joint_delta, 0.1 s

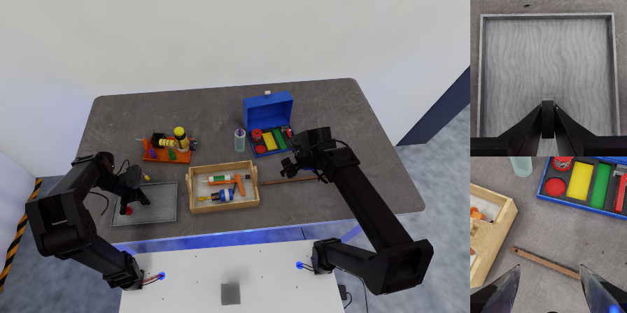R joints 7 66 58 -47 -9 -15, 295 -237 182, 52 23 -82, 42 -91 0, 55. L joints 14 93 59 -61 23 103, 260 295 64, 0 -41 -91, -100 -2 0, 10. Camera -127 -16 881, 55 -4 -83, -8 -100 -1

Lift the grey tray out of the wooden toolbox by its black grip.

R500500500500500500501 L502503494510510505490
